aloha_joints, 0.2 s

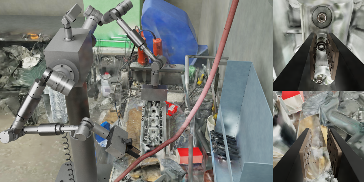R joints 61 -105 -69 -132 32 54 -10, 372 -437 157, 78 2 -62, 0 -100 -2, 19. L joints -54 110 71 -77 -29 -50 64, 431 -30 124, -1 0 -100, 100 5 -1, 12. Camera 487 -1560 1301, -9 82 -56, 99 10 0
[-0.934, 1.919, 1.236, -1.340, -0.512, -0.880, 1.112, 0.15, 1.056, -1.826, -1.200, -2.311, 0.561, 0.934, -0.171, 0.24]

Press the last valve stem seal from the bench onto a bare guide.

[-0.937, 1.911, 1.227, -1.359, -0.516, -0.853, 1.123, 0.08, 1.056, -1.826, -1.200, -2.311, 0.561, 0.934, -0.171, 0.25]
